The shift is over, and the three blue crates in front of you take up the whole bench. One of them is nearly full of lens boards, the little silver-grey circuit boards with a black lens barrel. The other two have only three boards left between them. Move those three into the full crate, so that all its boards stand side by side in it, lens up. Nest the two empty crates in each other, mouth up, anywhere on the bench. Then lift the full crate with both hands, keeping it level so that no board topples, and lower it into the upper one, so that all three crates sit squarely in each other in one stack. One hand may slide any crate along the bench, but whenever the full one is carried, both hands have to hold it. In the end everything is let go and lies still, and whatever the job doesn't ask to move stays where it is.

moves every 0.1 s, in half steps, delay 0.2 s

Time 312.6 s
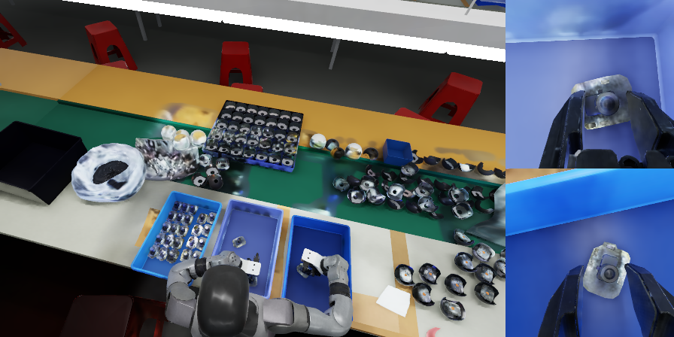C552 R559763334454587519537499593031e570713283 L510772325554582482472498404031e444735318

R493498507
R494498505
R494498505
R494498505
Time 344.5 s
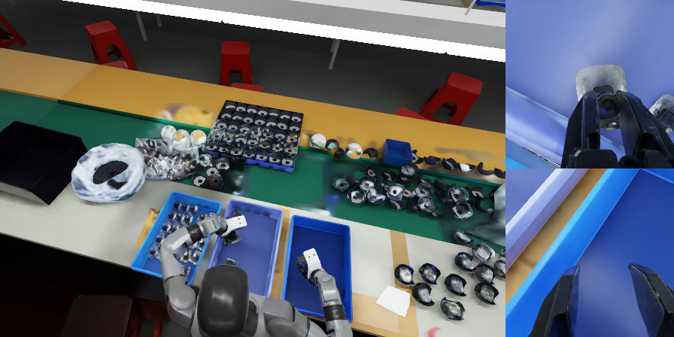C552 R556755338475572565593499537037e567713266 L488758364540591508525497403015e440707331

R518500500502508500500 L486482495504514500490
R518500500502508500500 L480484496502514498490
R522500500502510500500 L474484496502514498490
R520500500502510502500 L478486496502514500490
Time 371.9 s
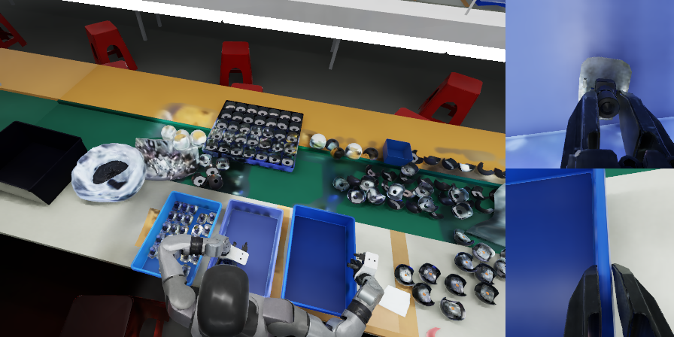C552 R604745338505564577597516481011e570711274 L485765339514599492463498407016e439707330

R490498503 L496470504
R488498503 L490468505
R486496505 L487466507
R490498505 L494474505
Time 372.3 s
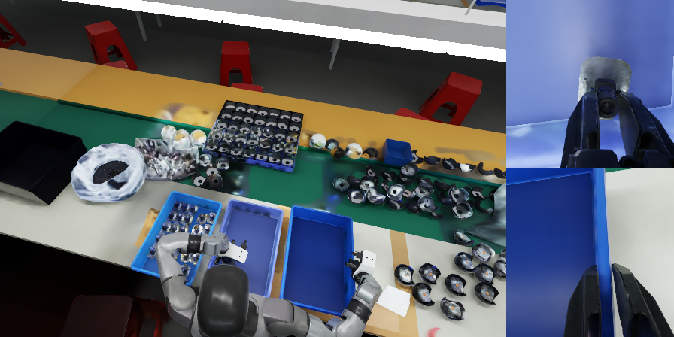C552 R602745338505566575597515481011e570711273 L484760339514599492464498407016e438704330

R488496505 L490478505
R484496505 L485480507
R479496508 L477476510502498498490
R483496508 L485482507
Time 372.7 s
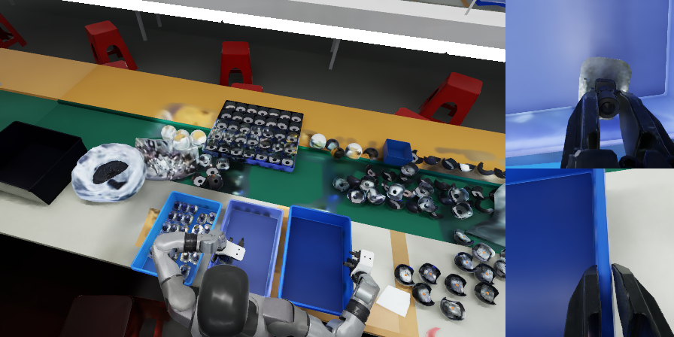C552 R600745338505566575597515481011e570712273 L481757340514599492464497407016e435701329

R483496508 L483486508
R480498506 L479488510
R474498506 L471486515502498500490
R478496506 L477490512
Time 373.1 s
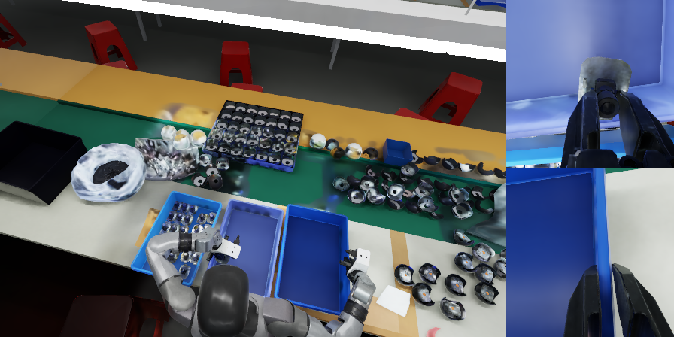C552 R597745339505566575597515481011e569713272 L477755340515599491465497406016e432699327

R479494508 L477492512
R479496508 L473494513504498500490
R475498508 L467496515
R473496509 L467498513502496500490
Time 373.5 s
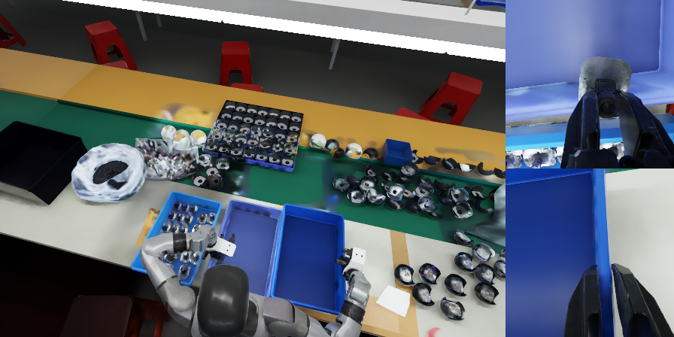C552 R593745340505566575597515481011e568714271 L473753341515599491465497406016e428698324

R475496508 L471498511
R473494511 L469498513
R475494510 L469498511502498500490e480508482
R473494511 L465500511e480508480
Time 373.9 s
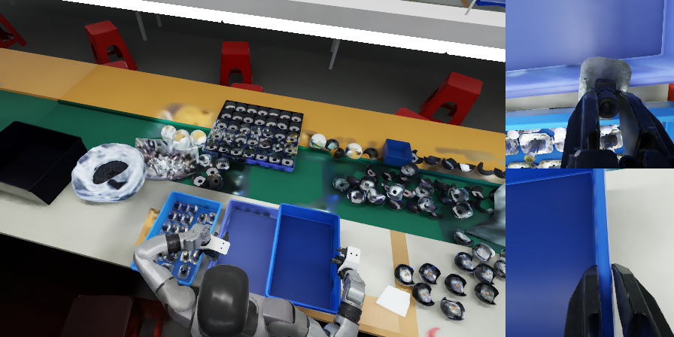C552 R589745341505567574597515481011e568716270 L467753343515599492467498406016e424697321

R473496511 L467494517504496500490
R473496511 L470492519
R473494509 L469496515
R475494508 L469496513502496500490
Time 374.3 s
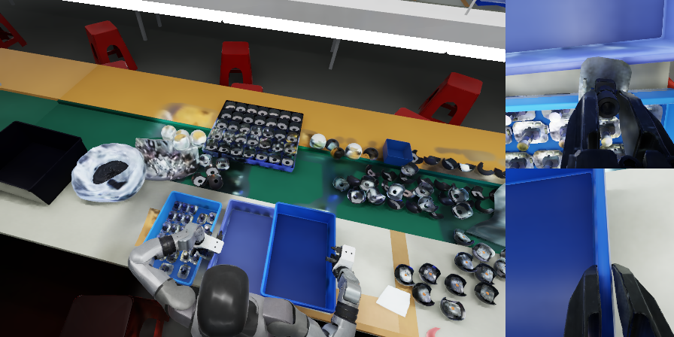C552 R585745342505567574597515481011e567718270 L461753344515599492468497405016e421697317

R473496509 L467496513
R473496511e491522511 L465498511
R475496510e491522511 L467500509500496500490
R475496508 L467498509
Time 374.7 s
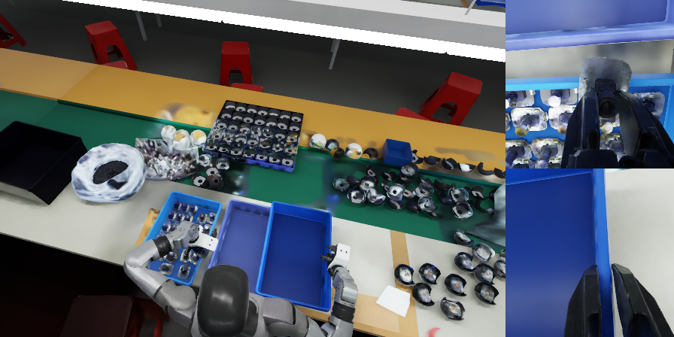C552 R581745343505567574597515481011e566720271 L456753345515599493470498405016e419697315

R476496506 L465498507500496500490
R471498509 L463498508
R471496511 L463500508500496500490
R475496508 L469498507
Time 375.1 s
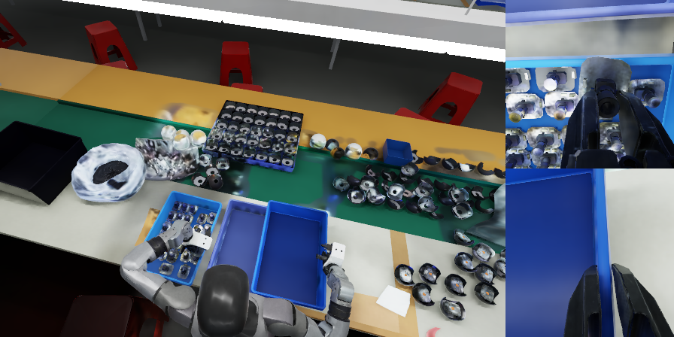C552 R577745344505567574597514481011e565723272 L451753346515599493471497404016e418696312

R473498509 L468498505502494500490
R473498509 L466498503
R469498511 L462498502
R467500509 L462498502500496500490
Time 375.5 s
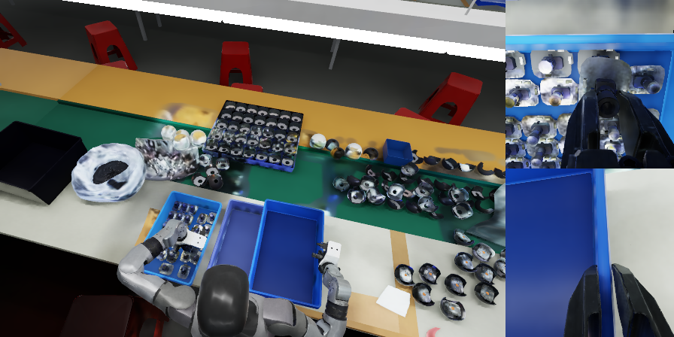C552 R573745345505566575597514481011e564725274 L445753346515599493472498404016e416696310

R469502509e498502502 L466498501
R469502509e500500500 L466500501500496500490
R469498511 L464500499
R467496513 L462498498502494500490
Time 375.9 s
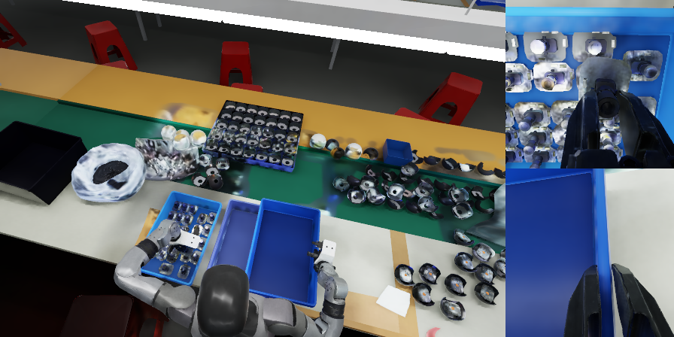C552 R569745346505567574597514481011e563727275 L440753346515599493474498404016e415696307

R467498511 L462498498
R469498511 L468498497
R469498511 L468498497500496500490
R469498511 L465498495
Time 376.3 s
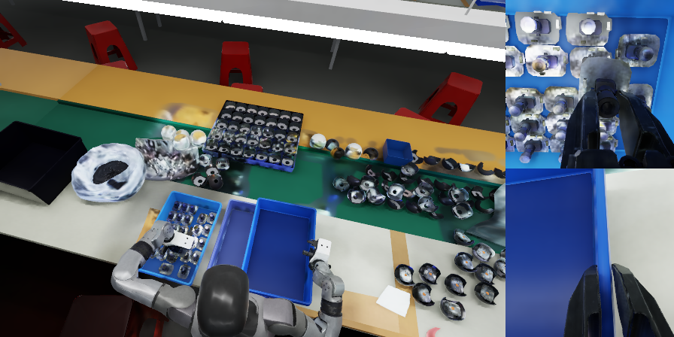C552 R565745347506567574597513481011e563727276 L434753345516599494475498403016e414695304

R467498511 L461498494500494500490
R467498511 L461498494500494500490
R465498511 L461498494500494500490
R465500511 L463500493500494498490
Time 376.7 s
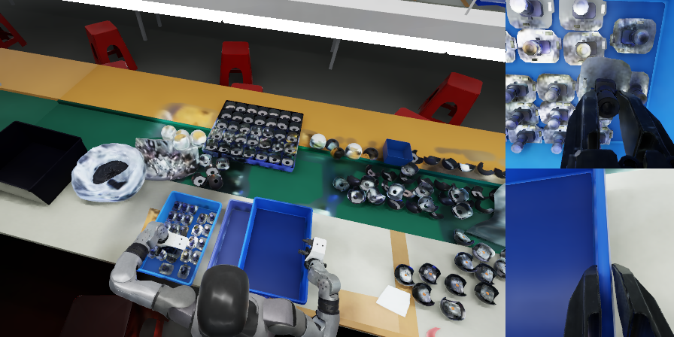C552 R561745348506567574597513481011e562728277 L429753344515599494476498403016e413695303

R465500509 L461498492500494498490
R465498511 L463498493500494498490
R465498511 L463496493502494500490
R465498511 L463498493502494500490
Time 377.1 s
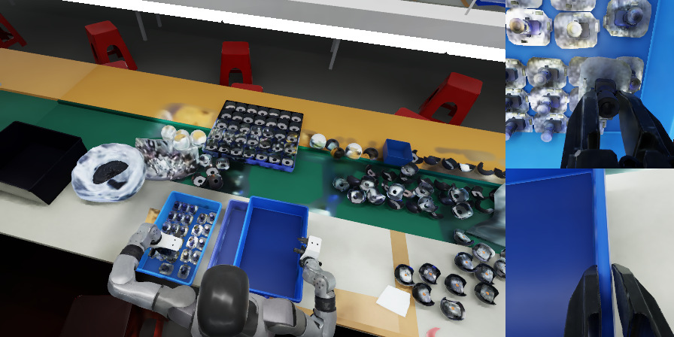C552 R557745350506566574597513481011e561730279 L423753343516599494478497403016e413695301

R465498509 L463498491502494500490
R465498509 L463500493500494498490
R463498510 L461500492500492498490
R463500510 L461500492500492498490
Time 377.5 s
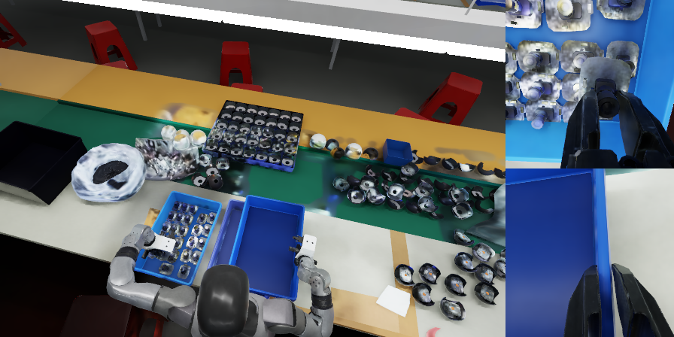C552 R553745351506566575597513481011e561731281 L418753342515599494479498402016e413695300

R471498507 L473500494
R472498507e501498508 L473502494
R471498509e501498510 L471508495
R465498511 L465510493
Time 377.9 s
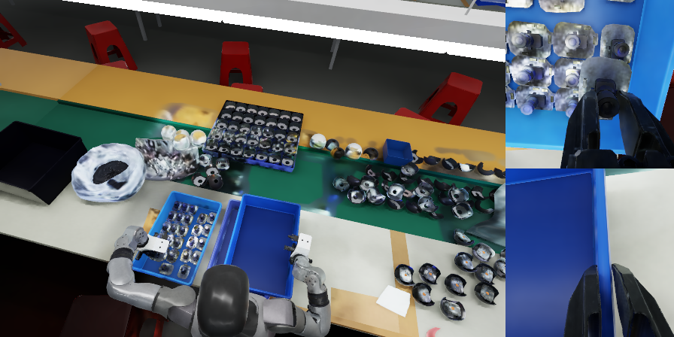C552 R549745352506566575597513481011e560732282 L412754341516599494481498402016e413695300

R469498509 L471506495
R469498507 L473510494502494500490
R469498507 L475516494502494500490
R465498509 L474520496502494500490
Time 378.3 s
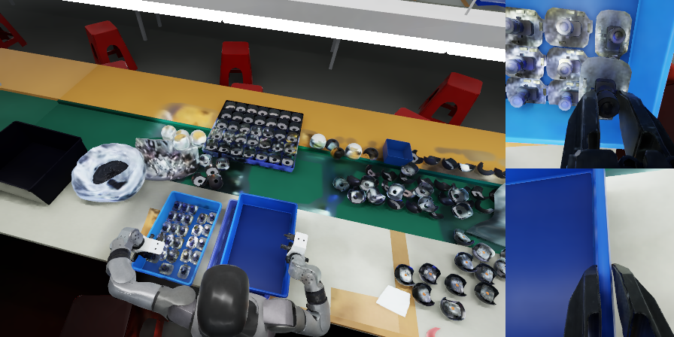C552 R545745353506566575597513481011e560732284 L408755339516599494481497402016e413697301

R471498507 L478512498
R472498507 L482514500
R474498506 L484516498
R471496507502500504490e501498512 L486520497
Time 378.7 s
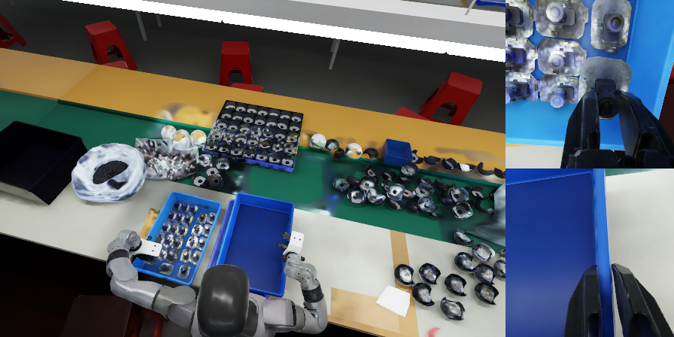C552 R542745354506566575597513481011e559733286 L405759339516598494482497402016e413699303

R472496507e503496512 L484516498
R474496506 L486514497
R476496506 L488510497
R478496506 L490510499
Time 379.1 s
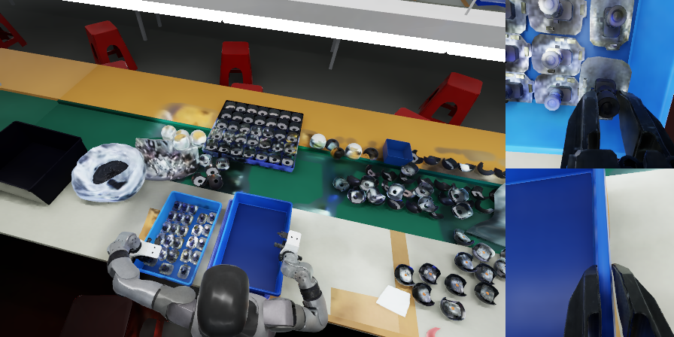C552 R539745354507566574597513480011e559732288 L404762338517598494481497402016e413701304

R480496506 L490510499
R478496506 L490512499
R480496506e503496508 L488510497
R482494506e505494508 L490510497
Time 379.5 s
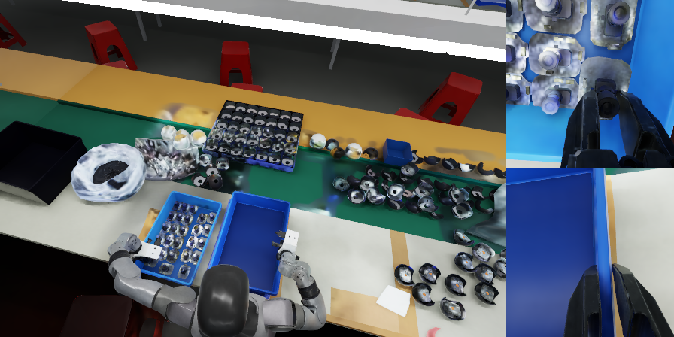C552 R537745355506567574597513480011e558733289 L404764338517598494482498402016e414703305

R482494506 L488508497
R480494506 L490508497
R484494505 L488506497
R484494505 L487506495
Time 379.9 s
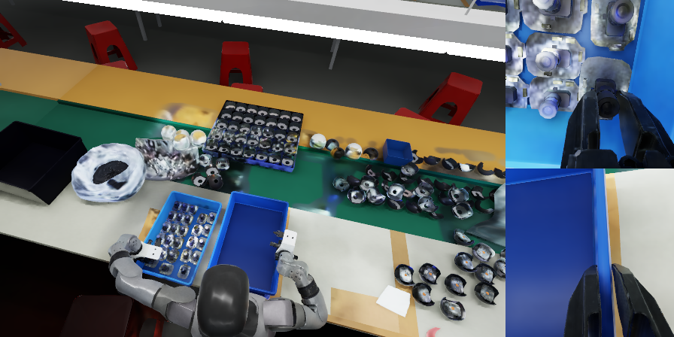C552 R536745355506567574597513480011e559732290 L404766339517598495482498402016e414704305

R484494505 L487506495
R484494505 L490508497
R484494505e503494508 L490508497
R485494507e505492510 L487508495
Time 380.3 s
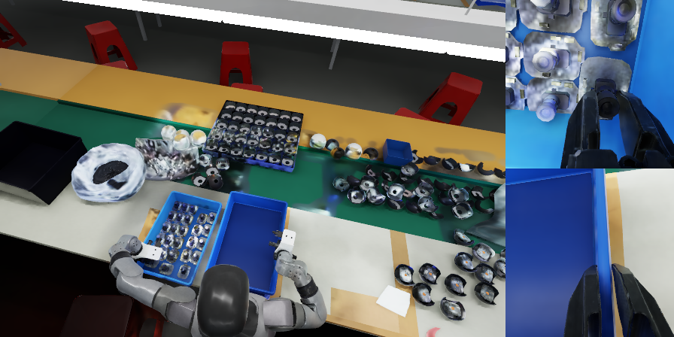C552 R535745355505567574597514480011e558732290 L404767338517598495482498402016e414705306

R485494507 L486506495
R480494506 L487506495
R484492505 L488506497
R488492505 L488504497
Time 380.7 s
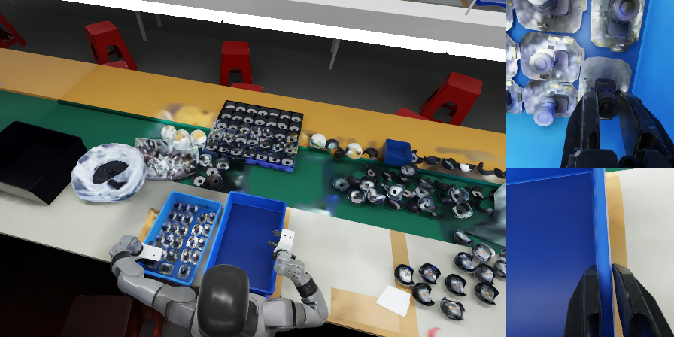C552 R533745355505567574597514481011e559731291 L404769338518598495482498402016e414706306

R490492505 L487502495
R490492505 L487498495
R490492505 L487498495
R490492505 L489498495
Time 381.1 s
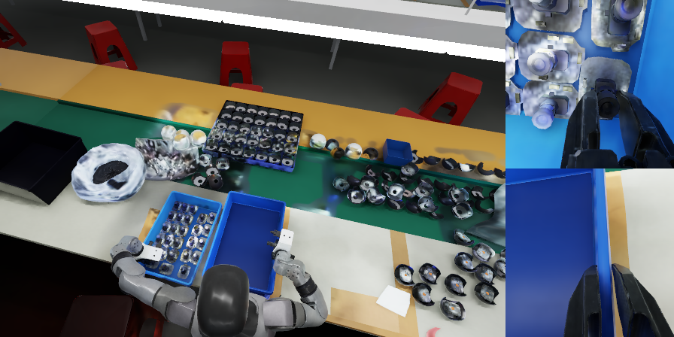C552 R533745355505567574597514481011e559731292 L404770339518598495482498402016e415707307

R492494505 L487498495
R496498502 L490498497
L494498499
hold
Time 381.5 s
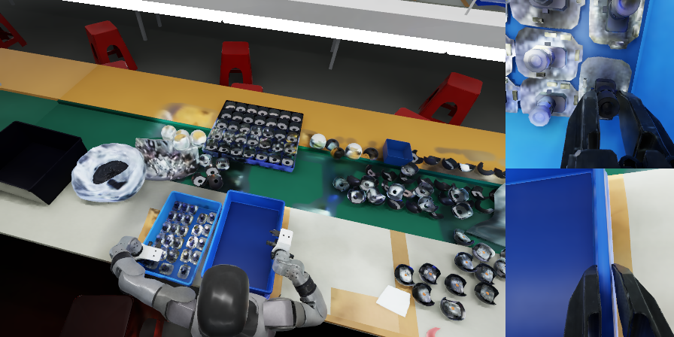C552 R532745356505566575597514481011e559731292 L403770338517598495483498402016e415707306

hold
hold
hold
R502502500
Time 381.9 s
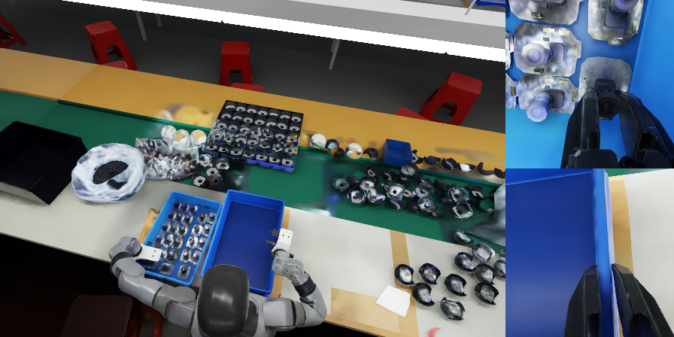C552 R532744356505566575597514481011e558732292 L403770338516599495483498401016e415707306

R502506500
R502508500 L500502500
R504506500 L502502500500498500490
R502508500
R502510500
R504512500500502498490
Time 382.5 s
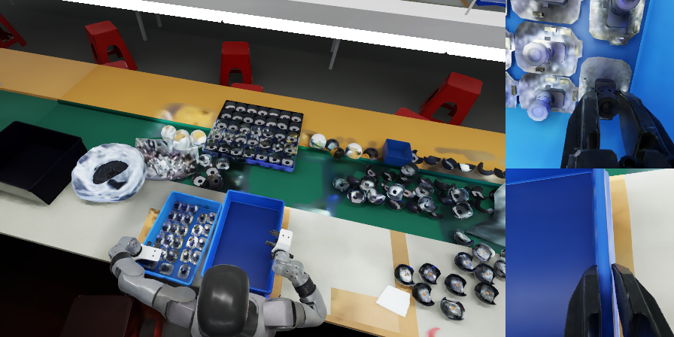C552 R532745356504565575597515481011e558732291 L403770338516599495484498401016e414707306

R504512500 L500502500
R502512500 L500502498500498500490
R502510500
R502510500 L502502498
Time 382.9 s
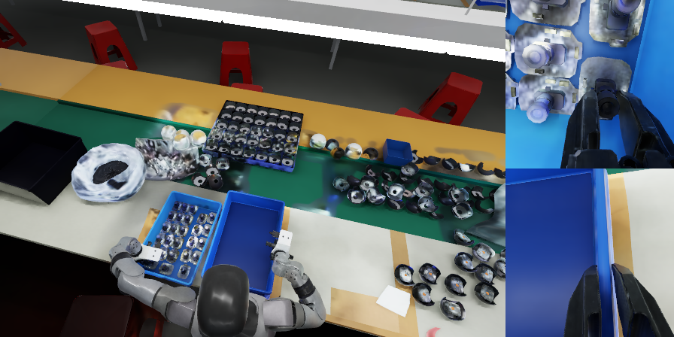C552 R532747356505565576597514481011e558733291 L403770338517598495485498401016e414707306

R502510500 L502502498
R502512500 L502502498500498500490
R502512500
R502512500 L500502500500496500490
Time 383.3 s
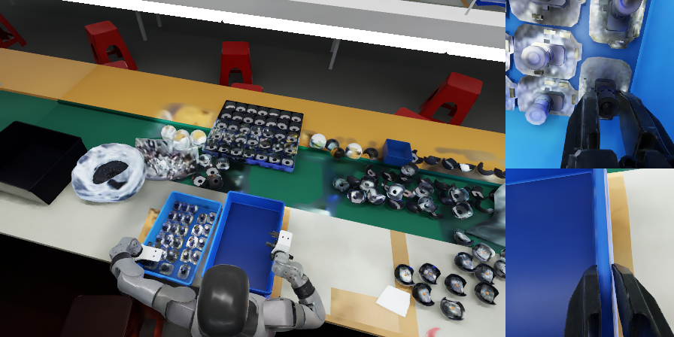C552 R532748356505565576597514481011e557733290 L403770338517598495485498401016e414707306

R500510500 L500502500
R500510498
R500510498 L502500500
R502510498
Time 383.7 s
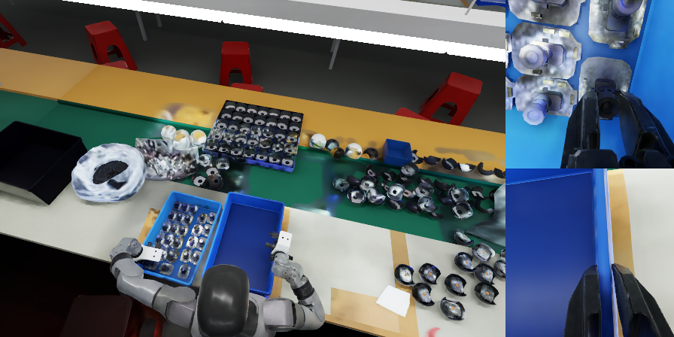C552 R532749356505565576597514481011e557734289 L403771338517599495487498401016e414706305

R502510500 L502502500
R502510500
R500510500 L502502500500498500490
R500512498 L502502500
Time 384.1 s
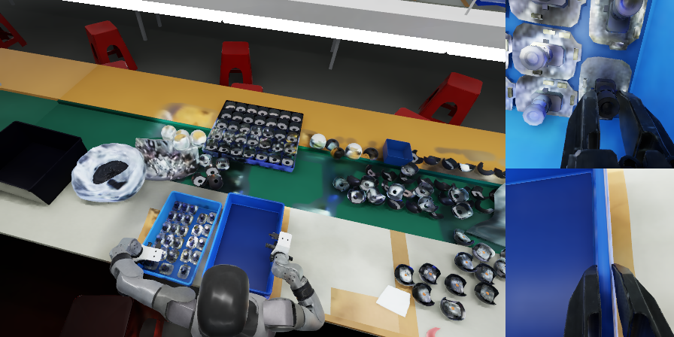C552 R532751356505565576597514481011e557734288 L403771338517598496487498401016e414706305

R500510500
R502510500 L500502498
R500510500
R500510498
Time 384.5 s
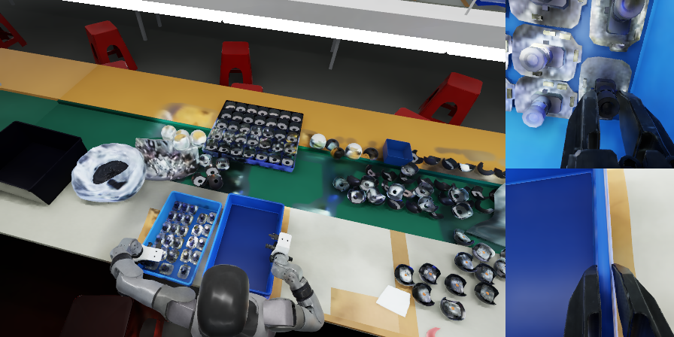C552 R532752356506565576597514481011e556735288 L404771338517598496488498401016e414706305

R500510498 L500502500
R500510498
R500510500 L500502500
R500510500 L500502500
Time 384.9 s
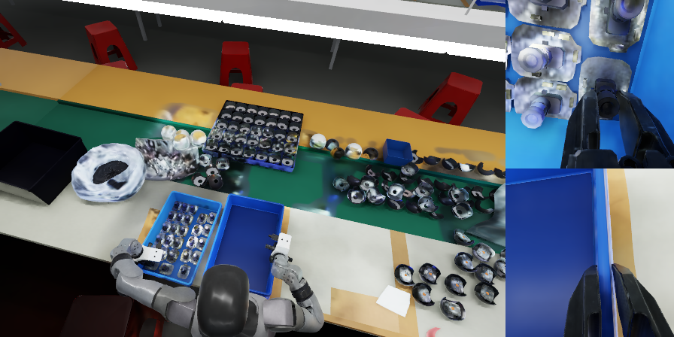C552 R532753356506565576597514481011e556735287 L404771337517598496488498401016e414706305

R500510498 L500504500
R500510498
R500510498
R500510500
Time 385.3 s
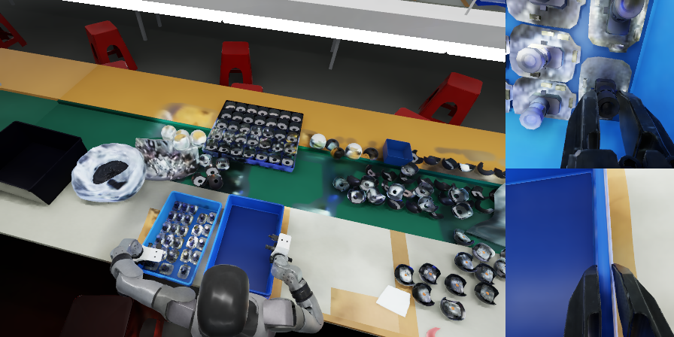C552 R532755356506565576597514481011e556735287 L404772337517598496488498401016e414706305

R500512498 L502502500
R500512498
R500510498 L502502500
R500508498 L502502500
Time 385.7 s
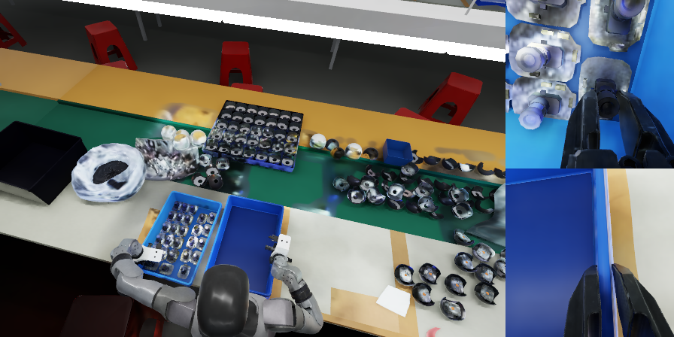C552 R532756356506565575597514481011e555736286 L404772337517599496488498401016e414706305

R500510498 L500504500
R500512498
R500512498
R500510498 L500500500
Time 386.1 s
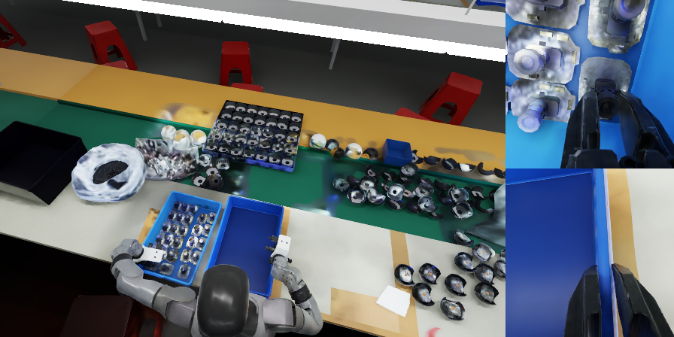C552 R532757356506565576597514481011e555736286 L404772337517598496488498401016e414706305

R500510498
R500510498 L500502500
R500510498
R498512498
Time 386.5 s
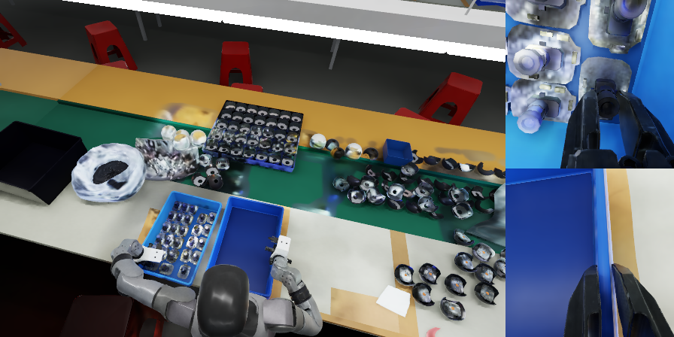C552 R532759356506565576597514481011e555736285 L404772337517598496488498401016e414707305

R500514496
R500518496 L500504500
R500500500500500500490 L500500500
R500500500
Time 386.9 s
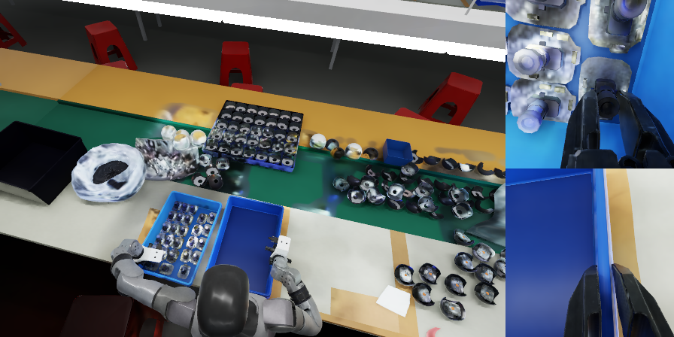C552 R532759357506564577597515481011e555736285 L404772337517598496488498401016e414707305

hold
hold
hold
hold
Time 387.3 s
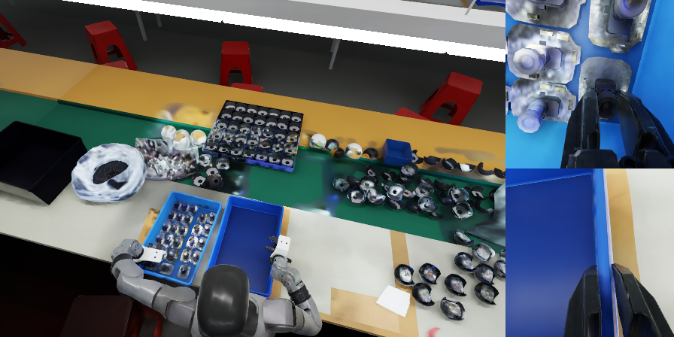C552 R532759357506564577597514481011e555736285 L404772337517598496488498401016e414707305

L500500500500500500524
L500500500500500500524
L502500500500500500519
hold
hold
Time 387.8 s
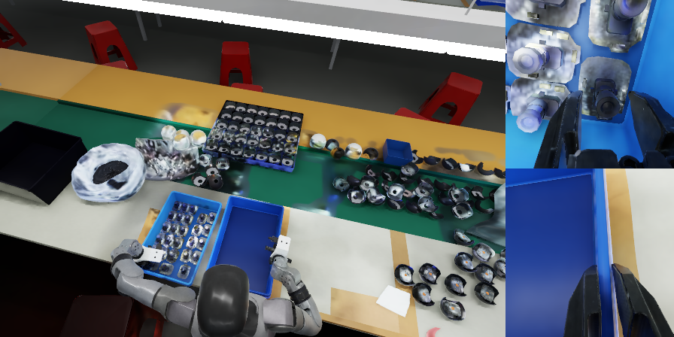C552 R532759357506564577597514481011e555736285 L404773337517599496488498401035e414707305

L496498502
L496498502
R504500500 L498486502
R506500501 L500476502
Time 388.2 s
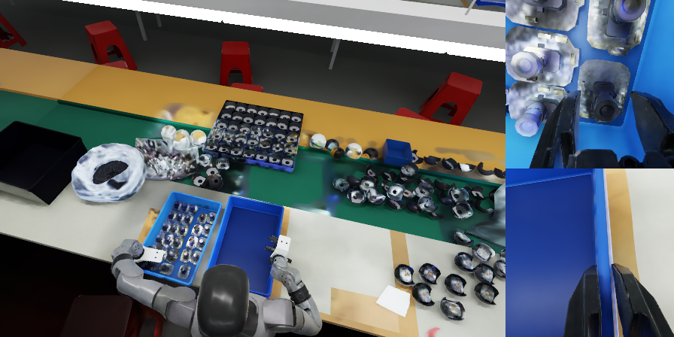C552 R532759357506564577597514480011e555736285 L404773337517598495488497401038e414707305

R510500503502500498490 L502468502
R508500503 L504476502
R510500503500502496490 L505474508502496496500
R512500503499502494490 L505472512502490496500
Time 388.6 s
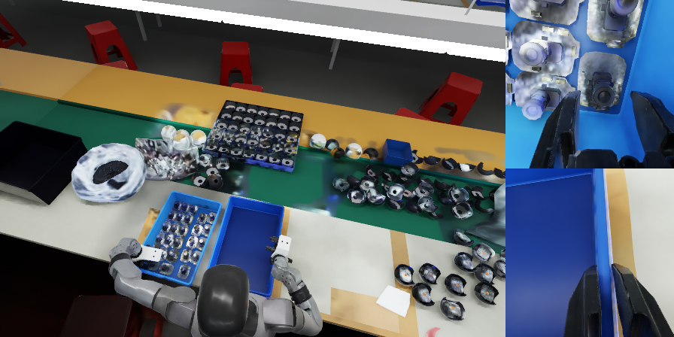C552 R533759357506564577597514481011e555736285 L403770337516599496488498401038e413704304

R516500504499502492490 L505466516502486496500
R516500502499502492490 L505474512502490498500
R520500504499502490490 L505476516501482494500
R529500505499502486490 L504474520501470492500
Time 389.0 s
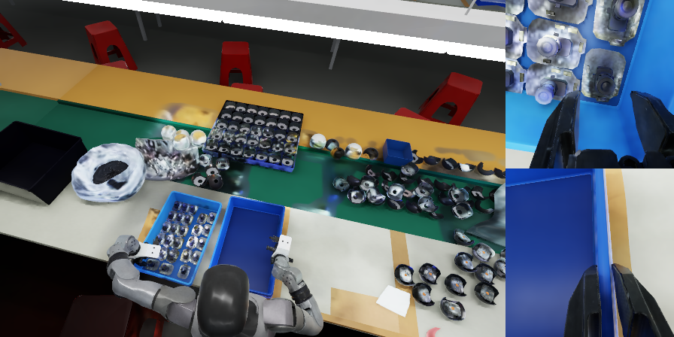C552 R534759357507564576597512481011e556736285 L403764338517599497493498400038e413701303

R525502506499502486490 L504480520501474494500
R530504503497504484490 L502482520501472494500
R534504503496504482490 L502484524501470492500
R543504504496504480490 L503482532505460489500
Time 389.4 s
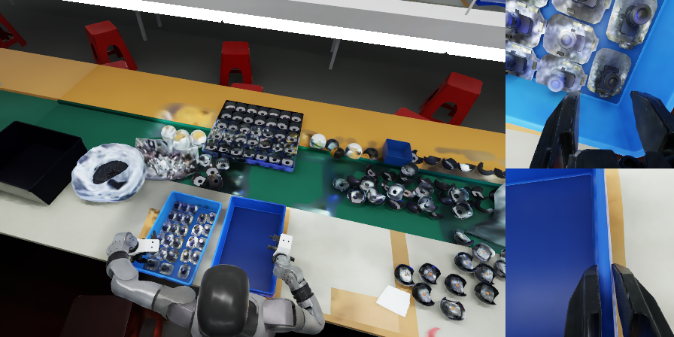C552 R535758358508564577598509482011e557735286 L403761340519598499508497400038e413700303

R547506504496504480490 L501482534505456489500
R547504506497504484490 L501484536505456487500
R547504506497506488490 L501486536507456485500
R547502506499506490490 L502488538509456485500
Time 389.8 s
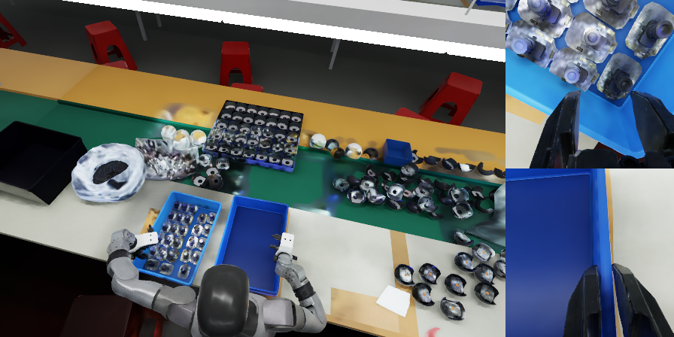C552 R539759359511564576598504482011e558733287 L402759344523597505530498404038e413700303

R547502506499506492490 L500488538510458483500
R547502506499506492490 L502492538512460481500
R549502505499506494490 L500492538516460480500
R549502505499506494490 L499494534518460480500
